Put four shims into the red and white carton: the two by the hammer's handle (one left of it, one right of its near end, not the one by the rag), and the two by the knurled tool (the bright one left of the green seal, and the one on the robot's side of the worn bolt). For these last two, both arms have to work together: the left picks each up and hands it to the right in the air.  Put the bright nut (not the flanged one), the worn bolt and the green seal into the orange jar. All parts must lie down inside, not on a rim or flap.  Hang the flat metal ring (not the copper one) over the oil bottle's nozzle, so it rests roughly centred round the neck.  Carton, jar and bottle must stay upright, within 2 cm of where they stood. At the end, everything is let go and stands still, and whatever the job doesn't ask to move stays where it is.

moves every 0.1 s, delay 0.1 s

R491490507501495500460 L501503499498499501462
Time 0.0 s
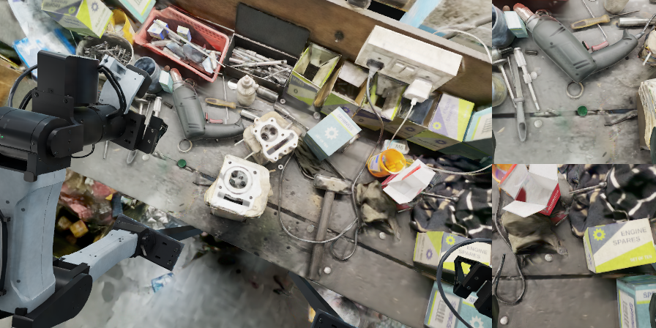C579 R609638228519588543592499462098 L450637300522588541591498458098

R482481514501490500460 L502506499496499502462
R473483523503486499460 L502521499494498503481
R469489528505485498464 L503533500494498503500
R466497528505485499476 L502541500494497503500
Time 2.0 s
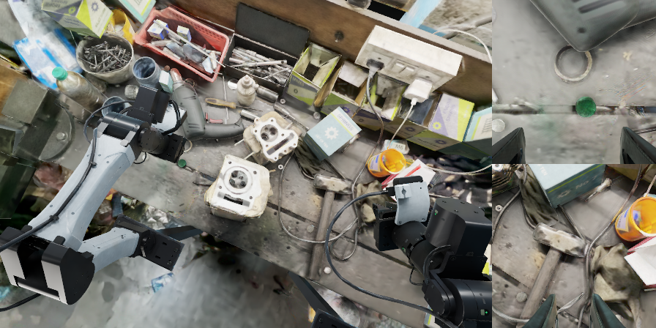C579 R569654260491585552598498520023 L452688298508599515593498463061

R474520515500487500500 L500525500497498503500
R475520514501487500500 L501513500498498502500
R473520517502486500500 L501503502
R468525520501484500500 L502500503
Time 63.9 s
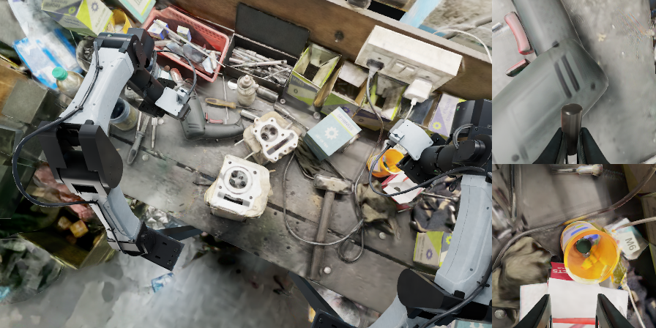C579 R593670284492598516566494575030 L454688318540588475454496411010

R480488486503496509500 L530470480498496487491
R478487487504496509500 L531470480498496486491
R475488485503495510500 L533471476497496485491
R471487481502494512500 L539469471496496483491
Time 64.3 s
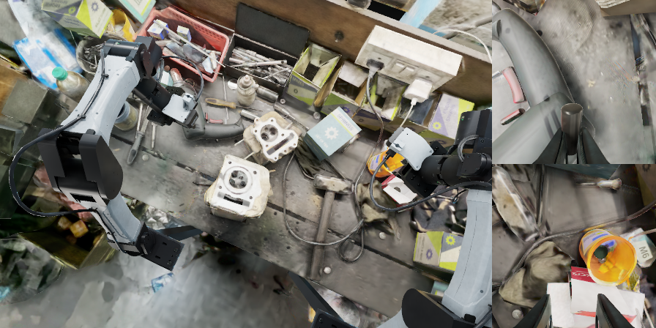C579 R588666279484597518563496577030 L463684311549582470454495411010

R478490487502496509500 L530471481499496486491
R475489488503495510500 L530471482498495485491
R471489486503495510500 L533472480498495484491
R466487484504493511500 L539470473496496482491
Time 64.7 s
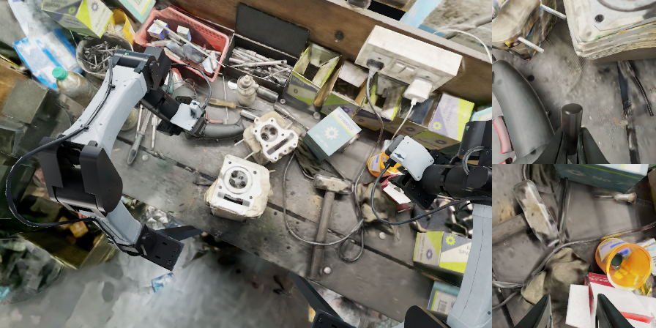C579 R583662274476595520561499579030 L471681303557575467455495411010

R473489488503495509500 L531471480497496485491
R472489488503495510500 L531471481497495485491
R470492486503494511500 L533472479496495484491
R465491483503493511500 L538471471494496483491
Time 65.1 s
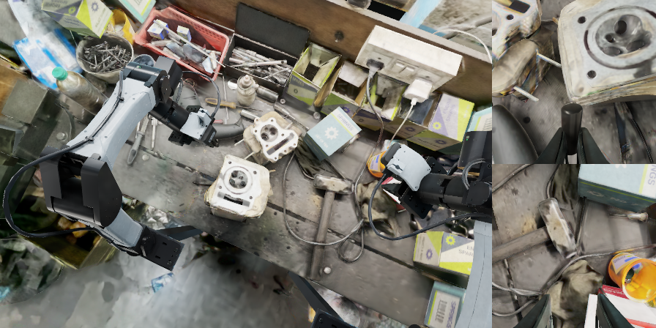C579 R576657270469592522557499582030 L480678296566567465455497411010

R471491488503495509500 L529472479495496486491
R471491488503495510500 L529471479494496485491
R469494487503495511500 L532472477494496484491
R464494483502494512500 L537470470492496483491
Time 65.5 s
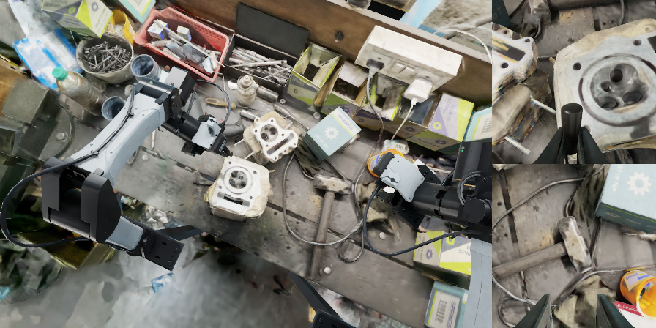C579 R569653267462589525553499585030 L489676289573558464456499410010

R471495487502495510500 L526471476492496486491
R470495487502495510500 L525470475489496487491
R467498487502495511500 L529472475489497485491
R461498484501495512500 L534472467488498484491
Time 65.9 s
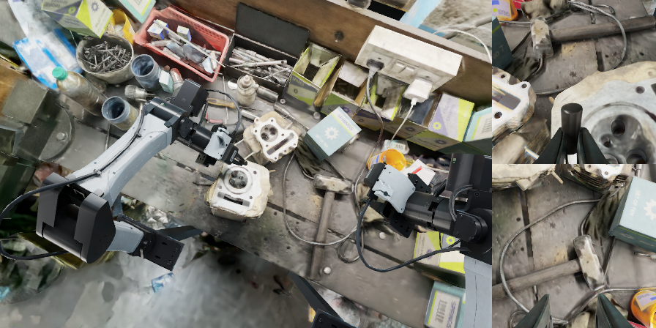C579 R561651263455585527548498588030 L499674283580547464458504410010

R470498487500496510500 L522473472486498489491
R470500488500497510500 L520474471483498491491
R467505490500497511500 L525475473485499489491
R461508487499496512500 L530476465483500488491
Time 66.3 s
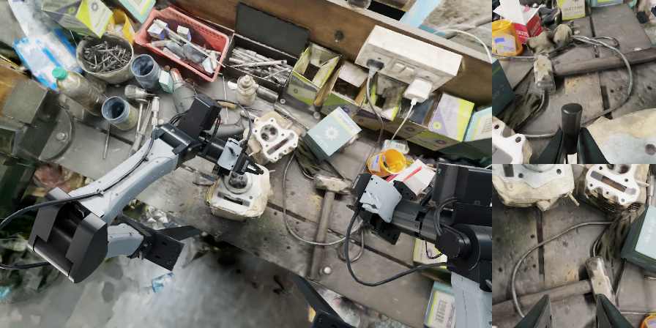C579 R552649261448581528543496590030 L509671277587534464459509409010

R470506489498497511500 L517480471481500494491
R473509492497497510500 L516484471478500497491
R473514496498497510500 L523482474483500494491
R470518496498496510500 L529484470483500493491
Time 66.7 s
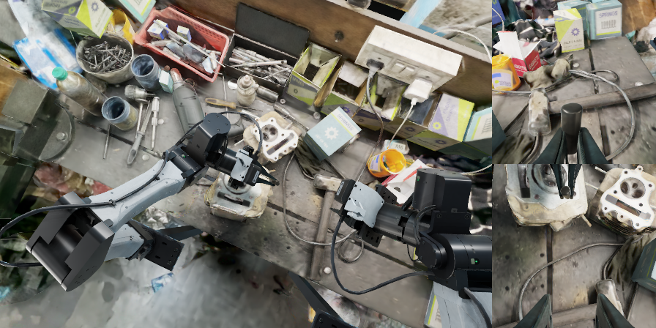C579 R544651260441576529539495592030 L519667269591519462460510409010

R477514494496498509500 L520496480482499500491
R482512494496499507500 L518502487482497502491
R484511496496500506500 L519497492487497499491
R485512495496500505500 L520496491489498498491
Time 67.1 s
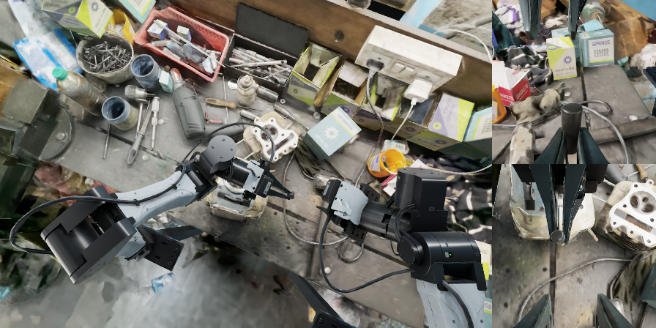C579 R538655261437573528537496593030 L527665262591507459458505409010

R486511495495500504500 L517498493489497499491
R488510495495500504500 L514496495491497499491
R490508495496500503500 L509496498493497500491
R493509495496501503500 L505496500495498500491
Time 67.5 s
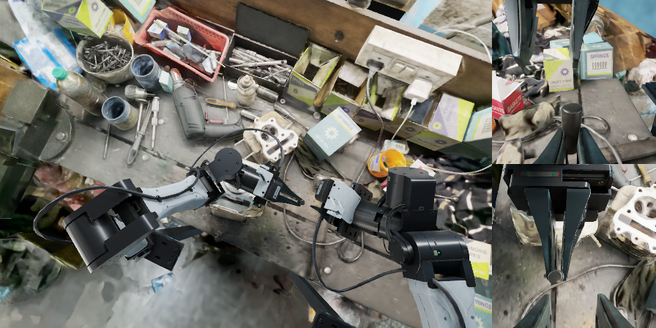C579 R536656261436572528536496593030 L532665258591501459459500409010

R494508494496501503500 L503494501497498500491
R495507494496500503500 L502494501
R495506494496500503500 L502494500
R495505494496500503500 L501494500
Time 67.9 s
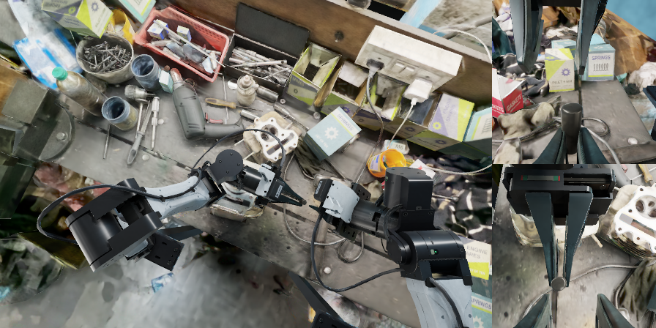C579 R535657261436572528537497593030 L532665258592501460460498408010

R495504495497500503500 L501494500
R494504498 L501494500
R493505500 L500494500
R493506501 L500494500
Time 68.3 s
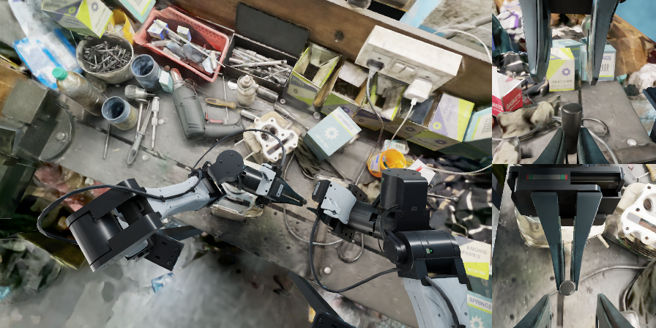C579 R534658260435571526537500593030 L533665258592501461461496408010

R495505501 L500494500
R496506501 L500494500
R496507502 L500495500
R497506501 L500496500
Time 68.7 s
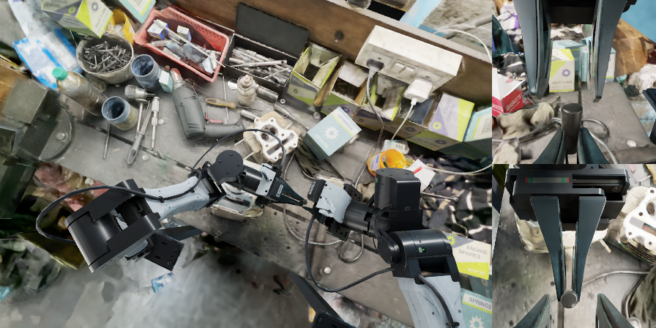C579 R532660261434570526537500593030 L533665258592501461461496408010

R499505501 L501498500
R501504501 L501498501
R501504501
R501504501
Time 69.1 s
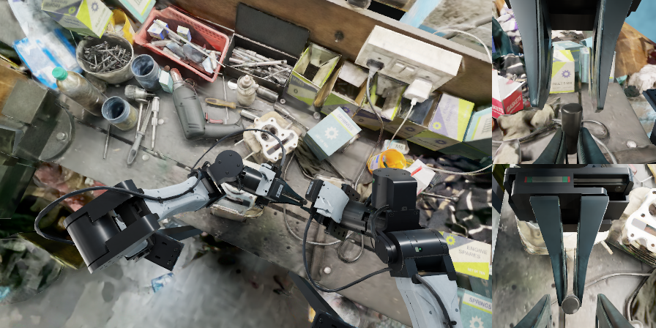C579 R531660260434570526537501593030 L533664258592500461461496408010

R501504501
R501503501
R501503501
R501503501
R501503501
R501503501
R501503501
R501503501
R501503501
R500502501
R500502501
hold
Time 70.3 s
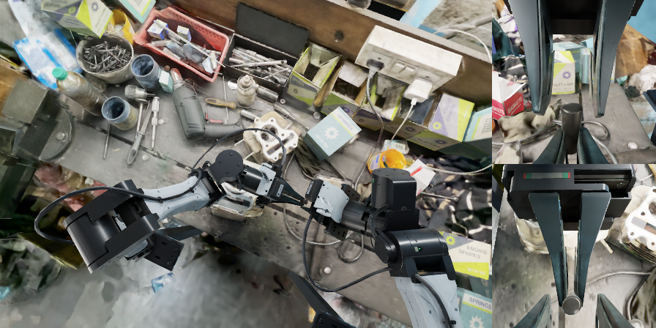C579 R531660261434571526537501593030 L533664259592500461461497408010

hold
hold
hold
hold
R500499500500500500471
